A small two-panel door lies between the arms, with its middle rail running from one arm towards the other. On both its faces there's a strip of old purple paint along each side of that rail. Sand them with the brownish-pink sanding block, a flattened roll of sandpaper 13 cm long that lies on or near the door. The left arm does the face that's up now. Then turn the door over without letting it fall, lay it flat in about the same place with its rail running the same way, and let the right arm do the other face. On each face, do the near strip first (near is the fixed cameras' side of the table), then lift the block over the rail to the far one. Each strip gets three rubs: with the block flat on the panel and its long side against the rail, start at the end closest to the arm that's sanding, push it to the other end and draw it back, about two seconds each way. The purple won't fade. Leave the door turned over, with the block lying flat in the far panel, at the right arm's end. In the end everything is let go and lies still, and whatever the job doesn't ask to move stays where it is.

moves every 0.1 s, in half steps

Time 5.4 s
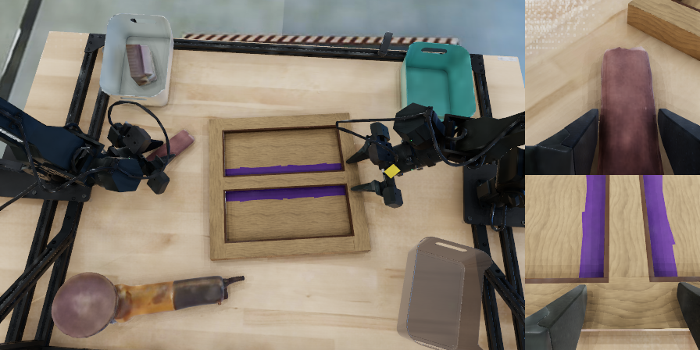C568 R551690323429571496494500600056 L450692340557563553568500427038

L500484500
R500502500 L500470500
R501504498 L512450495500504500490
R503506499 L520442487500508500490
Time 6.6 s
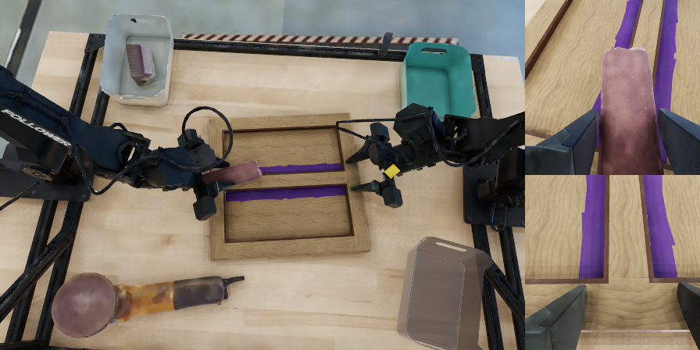C568 R550690323429570496494500600056 L489680318575563519525500403038

L592510449500534500490
L578520456500528500490
L550520471500518500490
L529514483500510500490
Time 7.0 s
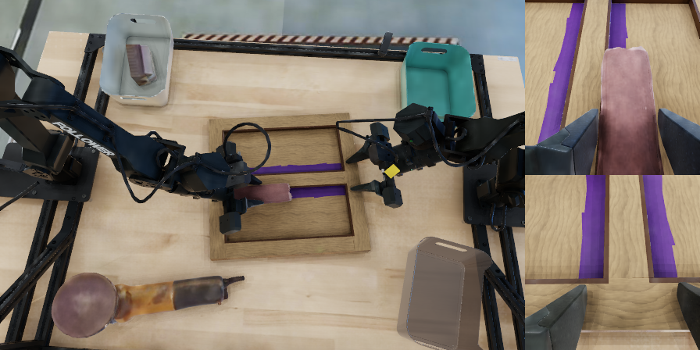C568 R550690323429570496494500600056 L502683311577564506508500400038

L512508495
L504500497
hold
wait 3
L503502499
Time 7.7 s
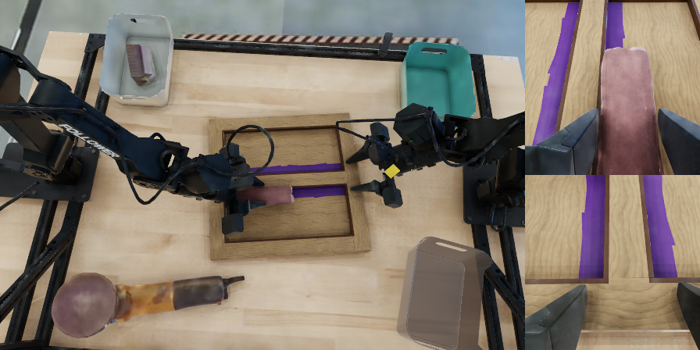C568 R550690323429570496494500600056 L503684311577564506507500400038

L501508498
L498512499
L497510501
L498508499
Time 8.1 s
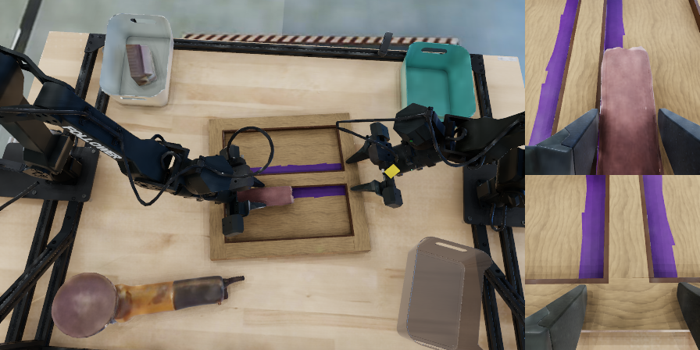C568 R550690323429570496494500600056 L503685310577564506507500400038

L499510502500502500490
L498512499
L500510500
L500508500
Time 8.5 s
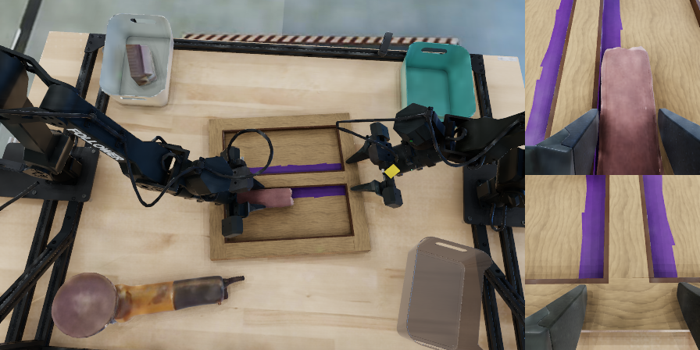C568 R550690323429570496494500600056 L503687310577563505506500400038

L500506500
L498510499
L500508500
L500508500
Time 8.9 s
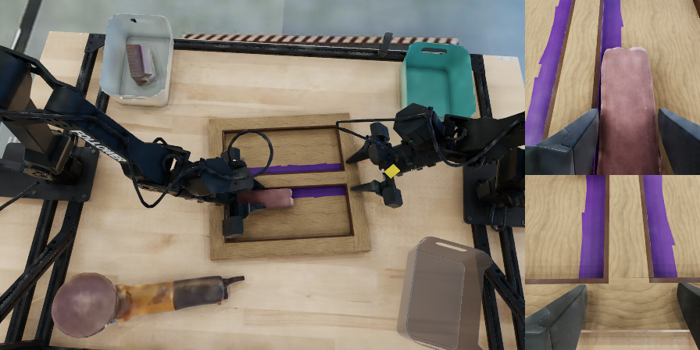C568 R550690323429570496494500600056 L504688310577563505506500400038

L497510501
L497510501
L500500500
L500500500500500500490
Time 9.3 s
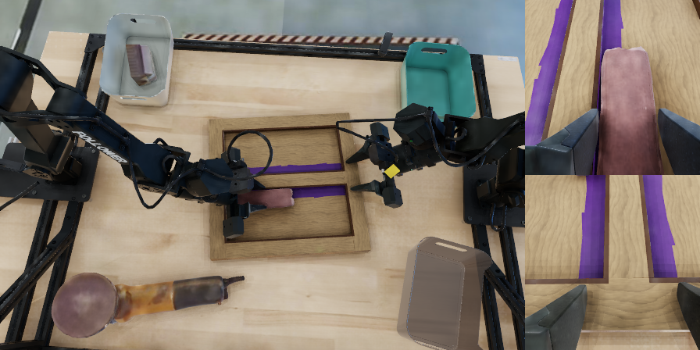C568 R550690323429570496494500600056 L504688310578563505506500400038

hold
hold
hold
hold
L492500503
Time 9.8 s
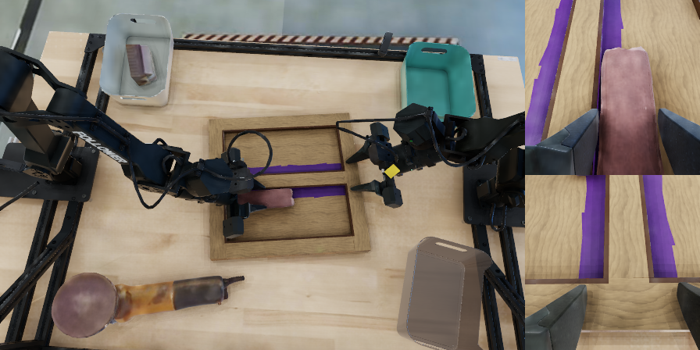C568 R550690323429570496494500600056 L504688310578562505506500400038

L487498503501500498490
L490498502500500496490
L495500502
L506500501
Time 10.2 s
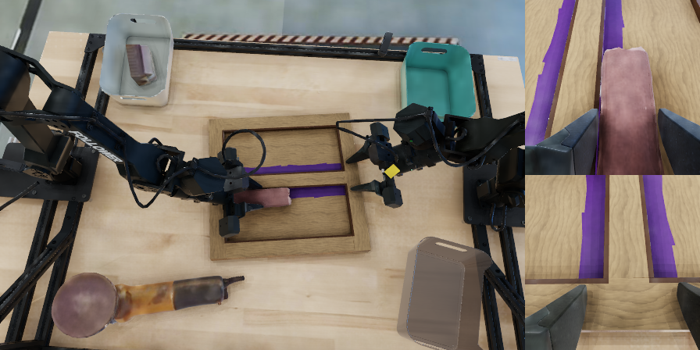C568 R550690323429570496494500600056 L502688311579561505506499400038

L513502502501500498490
L526498502
L530500502
L535500502
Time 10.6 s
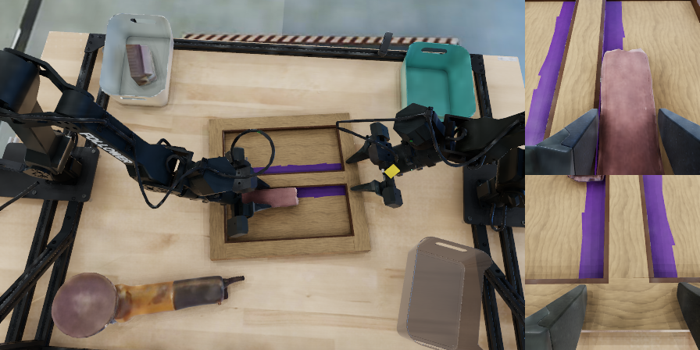C568 R550690323429570496494500600056 L507688311580560505506500400038

L534500503499500497490
L532500503
L534498503
L535498502
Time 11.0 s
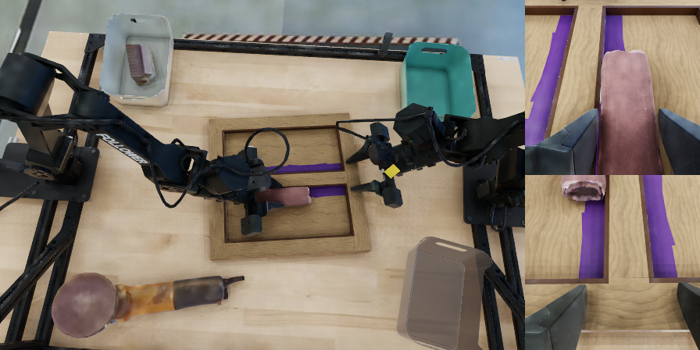C568 R550690323429570496494500600056 L514688311580559505507499400038

L534498503501500498490
L532500503
L533498501
L534498503501500498490
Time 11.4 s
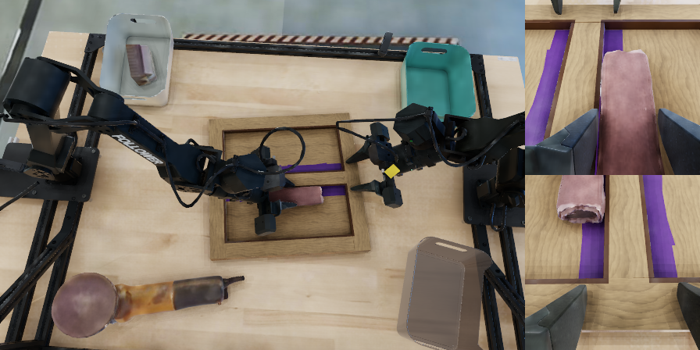C568 R550690323429570496494500600056 L520688312581559505506500400038

L532500503
L534500503499500497490
L534500503
L535498502
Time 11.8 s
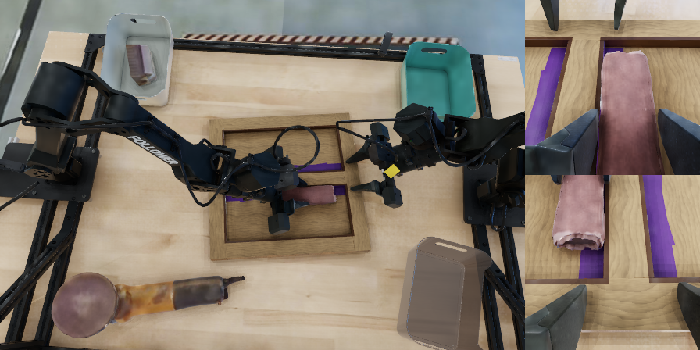C568 R550690323429570496494500600056 L527688312582558505506499400038

L532498503501500498490
L528498503
L521500503
L504500502
